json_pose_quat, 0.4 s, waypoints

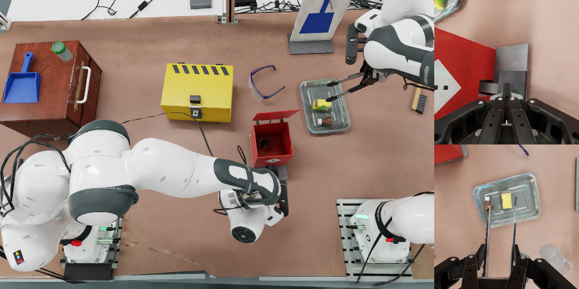R 449 -456 268, -3 -13 -99, 98 -20 0, 50. L 167 -161 26, 61 -38 -70, -78 -12 -62, 0. Camera -39 5 1038, 32 4 -95, -1 -100 -5
{"right": {"position": [0.449, -0.456, 0.268], "rotation": [0.043, 0.774, 0.629, -0.051], "gripper": 0.050}, "left": {"position": [0.167, -0.161, 0.026], "rotation": [0.093, -0.644, 0.658, -0.379], "gripper": 0.000}}

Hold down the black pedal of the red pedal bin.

{"right": {"position": [0.462, -0.459, 0.237], "rotation": [0.046, 0.761, 0.645, -0.055], "gripper": 0.049}, "left": {"position": [0.168, -0.159, 0.011], "rotation": [0.093, -0.648, 0.659, -0.370]}}
